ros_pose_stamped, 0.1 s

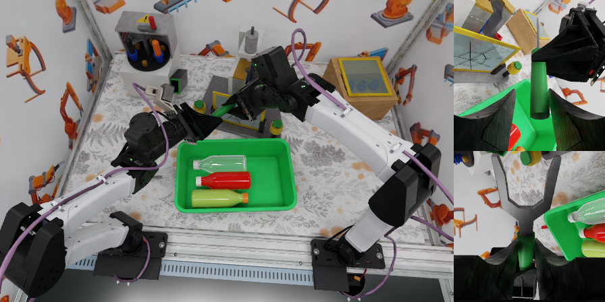R 327 44 253, 48 52 -71, -49 -51 -71, 20. L 289 87 241, 73 -68 -2, -45 -50 74, 42. Camera -131 35 850, 47 1 -88, 5 -100 1
right_pose: {position: {x: 0.3269, y: 0.0443, z: 0.2532}, orientation: {x: -0.858, y: 0.343, z: -0.138, w: 0.356}}
right_gripper: {position: 0.0200}
left_pose: {position: {x: 0.2886, y: 0.0867, z: 0.2412}, orientation: {x: 0.714, y: 0.029, z: 0.493, w: 0.497}}
left_gripper: {position: 0.0423}

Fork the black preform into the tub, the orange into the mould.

right_gripper: {position: 0.0048}
left_pose: {position: {x: 0.2984, y: 0.0802, z: 0.2538}, orientation: {x: 0.708, y: 0.026, z: 0.497, w: 0.502}}
left_gripper: {position: 0.0384}
